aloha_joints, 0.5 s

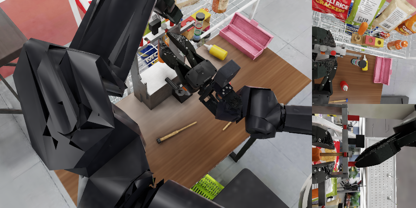R joints -8 -7 40 -85 -1 -18 -40, 550 -37 232, 97 -1 24, -1 -100 0, 29. L joints -89 19 -74 -81 39 68 -50, 549 -53 296, 9 -49 -86, -98 -18 -1, 24. Camera 178 310 774, 38 -31 -87, -65 -76 -1
[-1.558, 0.326, -1.286, -1.420, 0.687, 1.188, -0.872, 0.25, -0.138, -0.127, 0.691, -1.478, -0.014, -0.314, -0.704, 0.31]

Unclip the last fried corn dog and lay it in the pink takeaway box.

[-1.558, 0.325, -1.285, -1.420, 0.688, 1.187, -0.872, 0.22, -0.139, -0.125, 0.693, -1.478, -0.012, -0.312, -0.701, 0.28]
